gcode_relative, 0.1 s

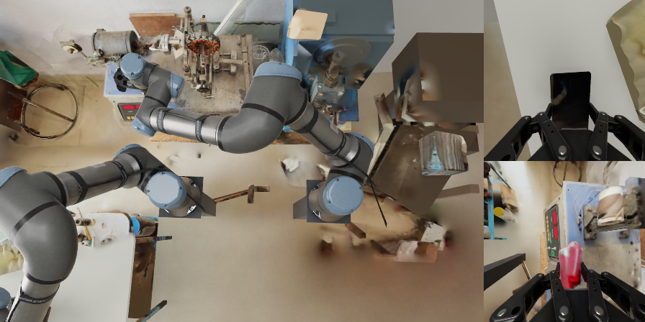R 417 419 266, 18 13 -98, 98 0 18, 46. L -428 766 290, 0 0 -100, 99 -12 0, 77. Camera -113 -9 1434, 21 5 -98, 4 -100 -4

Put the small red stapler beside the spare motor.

T1 G91 G1 X-2.8 Y-1.7 Z6.3 A0.0 B0.5 C0.5 S5.9
T2 G91 G1 X0.0 Y0.0 Z0.0 A0.0 B0.0 C0.0 S37.2
